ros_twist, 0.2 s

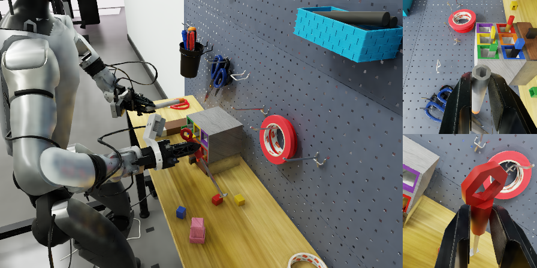R 289 -126 182, 97 24 -4, 23 -82 52, 17. L 218 144 150, 67 -74 0, -1 -1 -100, 15. Camera 162 -711 605, 20 81 -55, 97 -24 0

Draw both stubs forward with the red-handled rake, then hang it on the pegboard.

right_twist: {linear: {x: -0.037, y: 0.004, z: -0.014}, angular: {x: -0.39, y: -0.19, z: 0.55}}
right_gripper: {position: 0.000}
left_twist: {linear: {x: 0.000, y: 0.000, z: 0.000}, angular: {x: 0.00, y: 0.00, z: 0.00}}
left_gripper: {position: 0.000}
